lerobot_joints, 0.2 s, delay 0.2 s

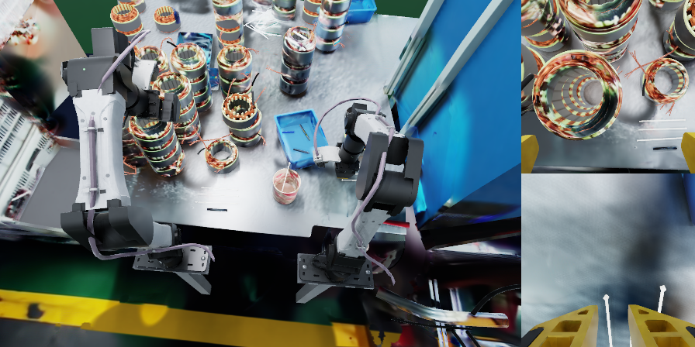R joints -4 103 67 -55 0 -96, 307 -251 51, -3 1 -100, 100 4 -3, 18. L joints 12 77 97 -83 6 10, 278 273 318, 47 1 -88, 1 -100 -1, 94. Camera -177 -14 878, 48 2 -88, 8 -100 2
{"right_j1.pos": -4.3, "right_j2.pos": 103.4, "right_j3.pos": 66.9, "right_j4.pos": -55.4, "right_j5.pos": -0.2, "right_j6.pos": -96.1, "right_grip.pos": 19, "left_j1.pos": 11.8, "left_j2.pos": 77.0, "left_j3.pos": 96.9, "left_j4.pos": -82.6, "left_j5.pos": 5.6, "left_j6.pos": 10.5, "left_grip.pos": 100}

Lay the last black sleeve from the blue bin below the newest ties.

{"right_j1.pos": 5.2, "right_j2.pos": 107.2, "right_j3.pos": 84.6, "right_j4.pos": -64.9, "right_j5.pos": -3.9, "right_j6.pos": -78.6, "right_grip.pos": 23, "left_j1.pos": 11.8, "left_j2.pos": 77.0, "left_j3.pos": 96.9, "left_j4.pos": -82.6, "left_j5.pos": 5.6, "left_j6.pos": 10.5, "left_grip.pos": 100}
